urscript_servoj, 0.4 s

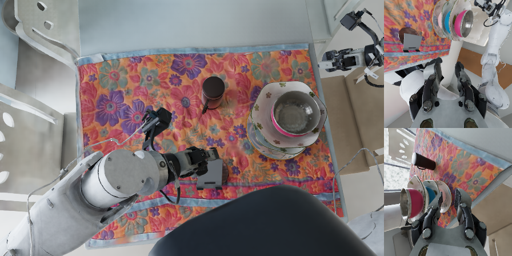R joints -65 -19 72 -56 25 -42 75, 407 -503 162, 41 66 -63, 26 -75 -61, 29. L joints 21 -55 -26 -122 -54 57 -27, 282 -75 315, -4 -73 -68, -2 -68 73, 29. Camera 195 4 1035, 22 -10 -97, -42 -91 0
servoj([-1.1298, -0.3309, 1.2595, -0.9726, 0.4413, -0.7380, 1.3152]) # right
rq_move(194) # right
servoj([0.3673, -0.9669, -0.4622, -2.1240, -0.9466, 0.9969, -0.4778]) # left
rq_move(194) # left

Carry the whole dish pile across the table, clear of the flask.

servoj([-1.1936, -0.3178, 1.2592, -0.9557, 0.4869, -0.7564, 1.3247]) # right
rq_move(205) # right
servoj([0.4104, -1.0353, -0.3502, -2.1419, -1.0420, 0.9769, -0.1787]) # left
rq_move(206) # left
